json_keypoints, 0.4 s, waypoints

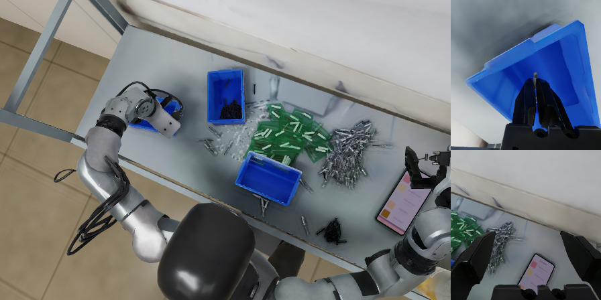R 376 -258 209, 70 36 -61, 43 -90 -5, 82. L 230 354 24, 5 5 -100, -96 28 -3, 4. Camera 153 -52 900, 8 22 -97, 45 -88 -16
{"right": {"points": [291.3, -301.5, 282.3, 354.0, -211.9, 211.2, 397.4, -303.9, 206.5]}, "left": {"points": [223.4, 348.0, 143.7, 218.2, 357.5, 23.6, 240.9, 350.9, 24.4]}}

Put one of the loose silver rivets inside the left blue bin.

{"right": {"points": [291.3, -301.6, 282.3, 354.0, -212.0, 211.3, 397.4, -304.0, 206.6]}, "left": {"points": [223.0, 349.1, 143.5, 219.2, 358.8, 23.5, 238.4, 353.4, 24.1]}}
